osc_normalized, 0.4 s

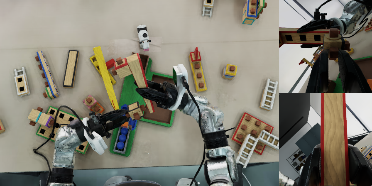R 324 2 205, 19 89 40, 75 13 -65, 31. L 265 38 150, 32 -93 19, -58 -35 -73, 13. Camera 78 5 928, 31 -1 -95, -2 -100 0

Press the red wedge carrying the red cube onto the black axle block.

[0.000, 0.000, 0.000, 0.000, 0.000, 0.000, 1.00, -0.001, -0.002, 0.005, -0.003, -0.002, 0.004, 1.00]
